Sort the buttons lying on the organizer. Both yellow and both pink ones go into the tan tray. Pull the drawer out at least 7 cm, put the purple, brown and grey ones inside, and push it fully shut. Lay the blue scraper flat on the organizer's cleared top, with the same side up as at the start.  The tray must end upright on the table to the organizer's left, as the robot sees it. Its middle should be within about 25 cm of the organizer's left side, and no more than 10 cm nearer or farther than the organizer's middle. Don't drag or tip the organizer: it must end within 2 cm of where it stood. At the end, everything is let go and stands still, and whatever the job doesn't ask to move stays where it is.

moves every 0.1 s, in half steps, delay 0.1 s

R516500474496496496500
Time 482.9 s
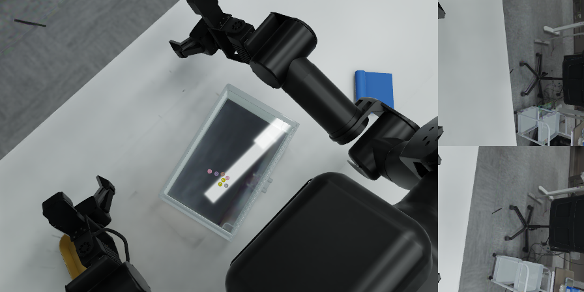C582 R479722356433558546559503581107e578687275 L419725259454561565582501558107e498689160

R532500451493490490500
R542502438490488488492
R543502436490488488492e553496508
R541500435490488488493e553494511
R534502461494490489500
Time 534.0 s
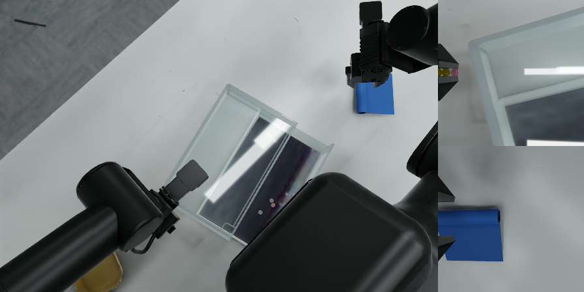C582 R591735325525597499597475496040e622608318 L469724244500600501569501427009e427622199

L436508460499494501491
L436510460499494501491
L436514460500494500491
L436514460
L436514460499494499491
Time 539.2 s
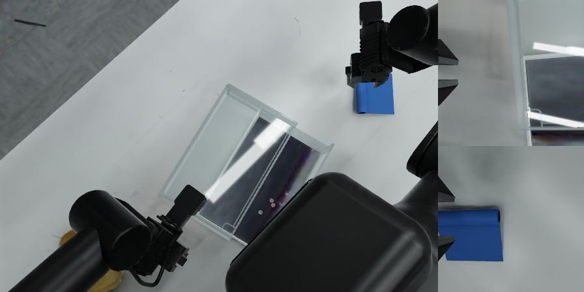C582 R591735325525597499597475496040e622608318 L479726225512598487580483442017e426630190

L557494509497498497500
L574494509496500496500
L547498505
L547500505496500496500
L561500508496496496500
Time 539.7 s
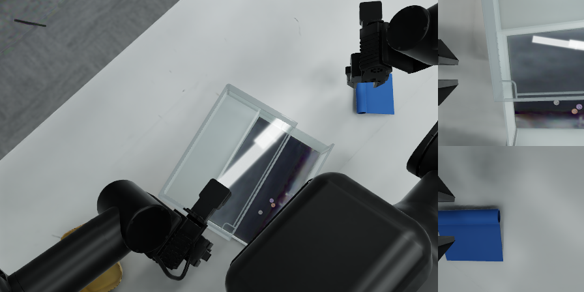C582 R591735325525597499597475496040e622608318 L491724227514598484580479443017e429631200

L574500509496498496500
L547500503
L547502505496500496500
L561502508496498496500
L577502509496498496500
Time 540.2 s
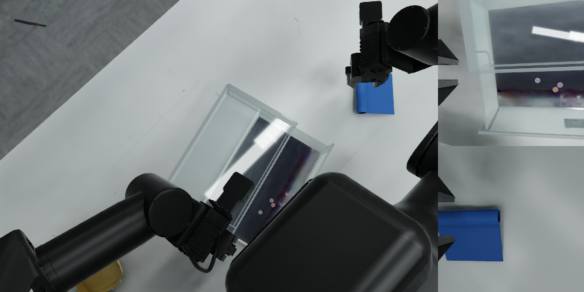C582 R591735325525597499597475496040e622608318 L505724229517597481581475446017e434634210

L548502501
L547502503496500496500
L561502508496498496500
L577502509494498495500e542540534
L550502502e527536515
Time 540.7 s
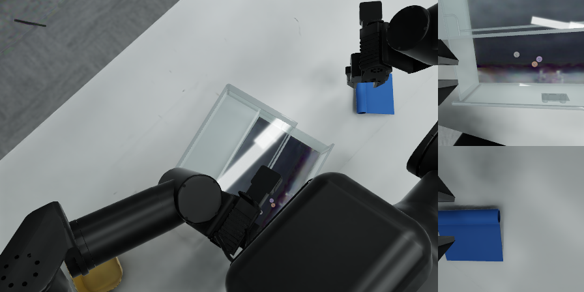C582 R591735325525597499597475496040e622608318 L520724230520595477581471449017e441639219

L552502502496498496500
L565500506496498496500
L578500507494498495500
L548502504e531538507
L548504504497498497500e533546500
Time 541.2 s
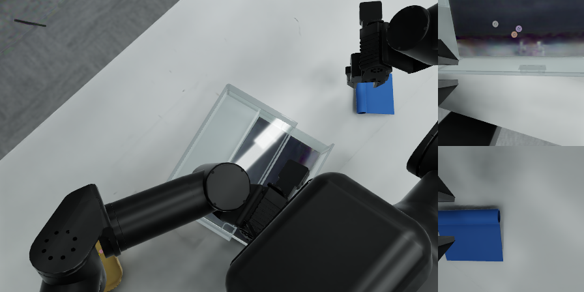C582 R591735325525597499597475496040e622608318 L534725232524594474581466451017e451646225

L568502503496496493500
L582500505496498493500
L557526506
L535550503497500497500e544568479
L499540510e520554470
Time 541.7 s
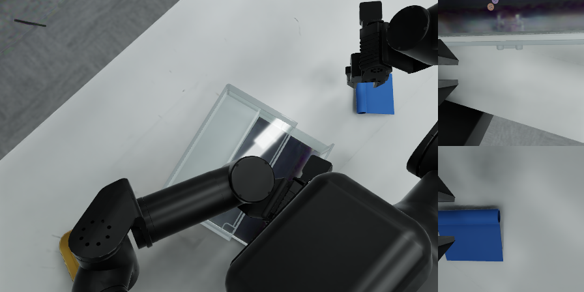C582 R591735325525597499597475496040e622608318 L547729234526593473580463453017e460654227

L475520521496496496500
L450508536
L443502537
L436502542
L436502542e483490495
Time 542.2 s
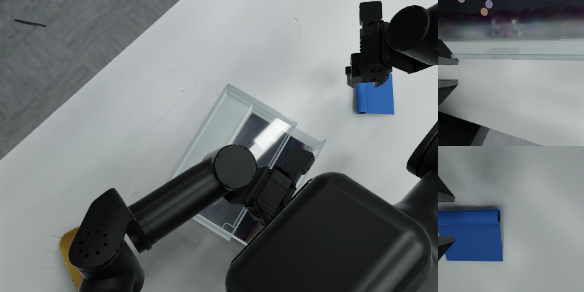C582 R591735325525597499597475496040e622608318 L539733239529591470580460455017e459658224

L438502540e484490496
L443502537
L459500530
L471500522
L481500515
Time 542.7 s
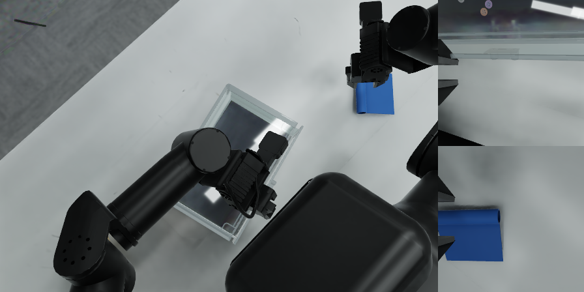C582 R591735325525597499597475496040e622608318 L527733247528591471580461455017e456655223

L478500515e489474512
L485500510e490476510
L486502509
L503480500
L514458494
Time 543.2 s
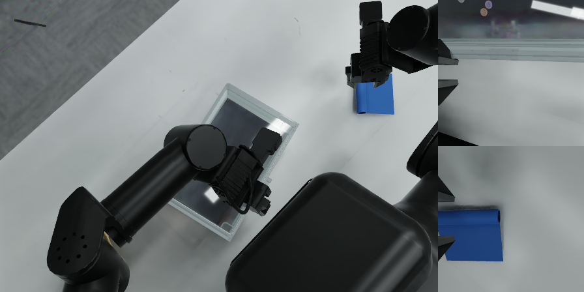C582 R591735325525597499597475496040e622608318 L524732248528591471580461455017e455652225

L518444489
L515446490
L507468496
L500490500
hold
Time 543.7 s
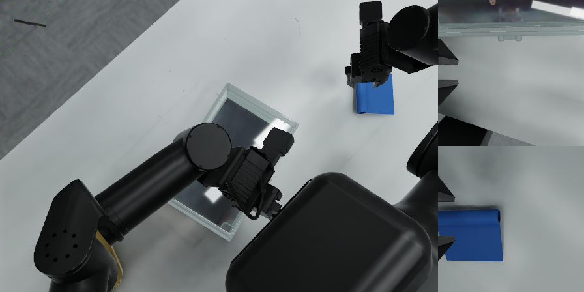C582 R591735325525597499597475496040e623609318 L528722246528592471580461455017e452646226

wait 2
R504522498 L477496481
R507544496500498500500 L456490462
R507536490 L464494472
R505532491 L464492472
R506536500500498500500 L455490461
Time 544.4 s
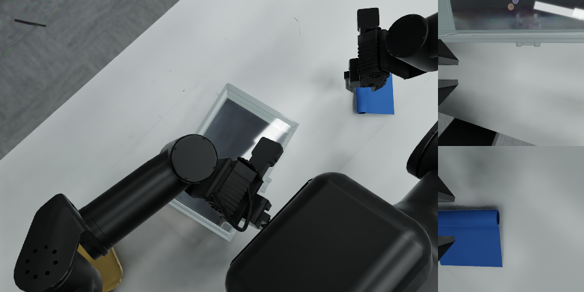C582 R592741324525597499597475497040e627617315 L522720240528591471580461455017e446645220

R508544494 L443488453
R504528496 L463492469
R501520499 L464492472
R503518506 L455490461e464476456
R503522503 L443488453e460470443
